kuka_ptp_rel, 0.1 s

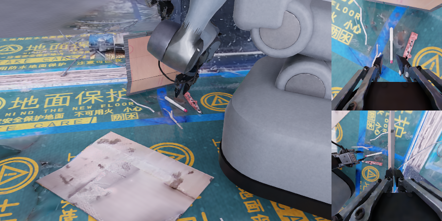R joints 57 71 -138 101 110 -24 -9, 424 -233 278, 1 1 -100, 80 -60 0, 7. L joints 40 -75 55 -89 -79 27 -60, 295 -108 75, 36 -19 -91, -45 -89 1, 36. Camera -155 941 674, 38 -77 -51, -90 -44 0

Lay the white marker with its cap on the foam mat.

R: PTP_REL {A1 0.03, A2 0.18, A3 -0.13, A4 0.00, A5 0.11, A6 0.15, A7 -0.06}
R: GRIP(0.0)
L: PTP_REL {A1 -0.23, A2 -0.38, A3 0.30, A4 0.54, A5 -0.17, A6 -0.24, A7 0.09}
L: GRIP(35.6)
